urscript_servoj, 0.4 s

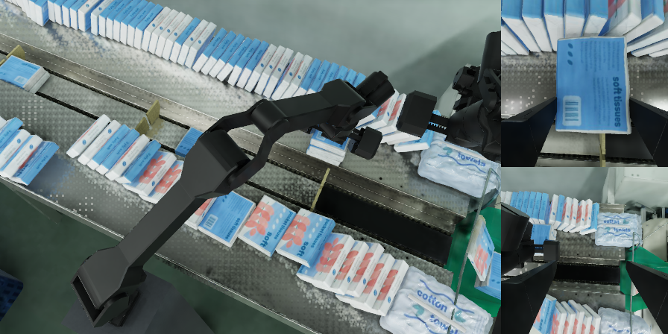R joints 12 109 99 -53 3 9, 459 -158 323, 47 4 -88, 6 -100 -2, 86. L joints -28 150 121 -43 -14 -24, 521 26 112, 38 7 -92, 0 -100 -8, 80. Camera -1 -13 864, 43 21 -88, 43 -90 0
servoj([0.2149, 1.9021, 1.7325, -0.9174, 0.0605, 0.1493]) # right
rq_move(1) # right
servoj([-0.4822, 2.6132, 2.1185, -0.7541, -0.2410, -0.4219]) # left
rq_move(17) # left

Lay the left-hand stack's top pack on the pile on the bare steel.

rq_move(0) # right
servoj([-0.4691, 2.5840, 2.0627, -0.7022, -0.1984, -0.4236]) # left
rq_move(0) # left
